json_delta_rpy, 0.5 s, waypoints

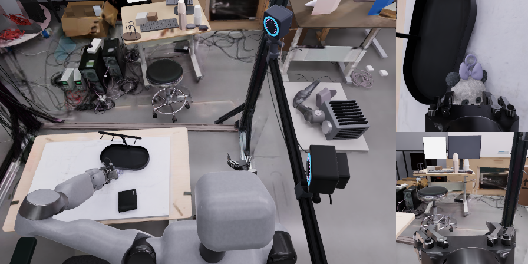R 535 -208 136, 95 15 -27, 16 -99 2, 88. L 493 515 36, 48 10 -87, -86 -17 -49, 50. Camera -107 46 1307, 56 -4 -83, -7 -100 0

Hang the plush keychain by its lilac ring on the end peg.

{"left": {"position": {"x": -3.8, "y": -0.2, "z": 45.3}, "rotation": {"roll": -4.3, "pitch": 3.5, "yaw": 12.4}, "grip": 0.50}}
